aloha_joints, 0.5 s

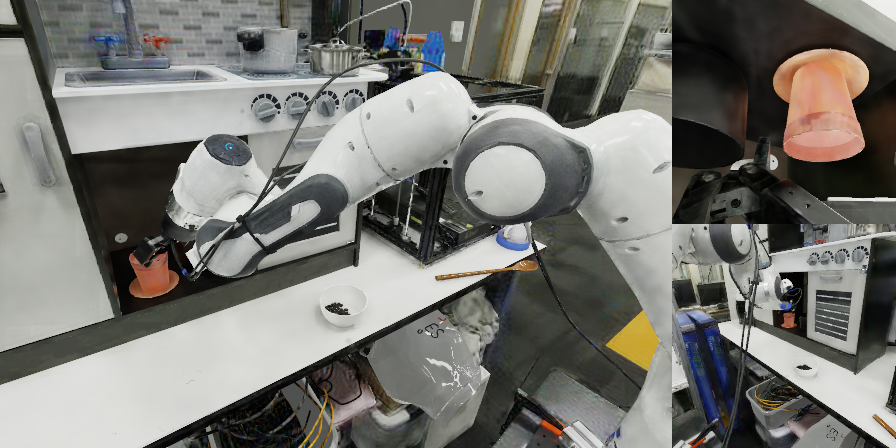R joints 20 45 5 -81 -19 165 16, 802 358 188, 60 21 -77, -35 94 -1, 87. Camera 84 522 626, 65 -59 -48, -65 -76 4
[0.346, 0.788, 0.086, -1.414, -0.325, 2.872, 0.282, 1.00]

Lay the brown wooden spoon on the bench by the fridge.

[0.485, 0.447, -0.189, -2.042, -0.324, 3.123, 0.649, 1.00]
